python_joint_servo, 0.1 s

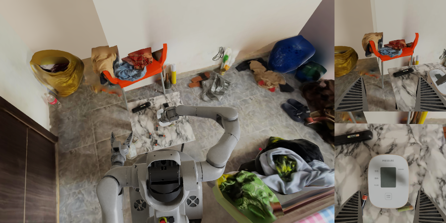R joints 26 -40 -99 -111 132 -22 -63, 508 -29 75, 36 11 -93, 26 -97 -2, 119. L joints 128 -5 -9 -164 -4 16 -7, 340 264 238, 93 1 -35, 0 -100 -1, 119. Camera -164 -7 1408, 48 -3 -87, -6 -100 -1
right.servo_j([0.449, -0.706, -1.734, -1.931, 2.297, -0.392, -1.102])
right.gripper.move(0.119)
left.servo_j([2.230, -0.080, -0.149, -2.856, -0.075, 0.285, -0.120])
left.gripper.move(0.119)

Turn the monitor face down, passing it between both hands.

right.servo_j([0.522, -0.660, -1.813, -1.918, 2.330, -0.320, -1.097])
